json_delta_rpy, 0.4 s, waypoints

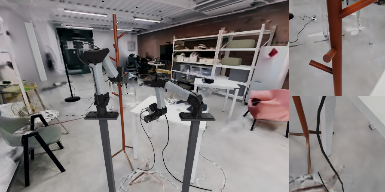R 353 -8 776, 67 37 -64, 55 -83 10, 98. L 398 266 1154, 94 26 -23, 26 -97 -1, 98. Camera -741 4 1407, 94 3 -34, 3 -100 0

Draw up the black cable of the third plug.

{"right": {"position": {"x": 10.1, "y": 35.2, "z": -50.4}, "rotation": {"roll": -0.4, "pitch": -3.3, "yaw": 3.4}}, "left": {"position": {"x": -0.1, "y": -0.2, "z": 0.0}}}
